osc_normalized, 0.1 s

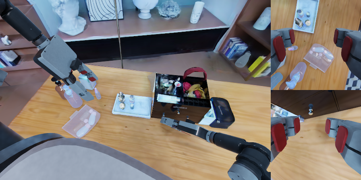R 439 9 73, 30 61 -73, 23 -79 -56, 70. L 336 411 290, 17 -35 -92, -90 -44 0, 106. Base. Head 27 52. Camera 73 36 790, 55 28 -79, 45 -90 -1

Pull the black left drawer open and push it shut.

[0.006, 0.012, -0.005, 0.000, 0.000, 0.000, 0.20, 0.000, 0.000, 0.000, 0.000, 0.000, 0.000, -1.00, 0.000, 0.000, 0.000, 0.000, 0.000]
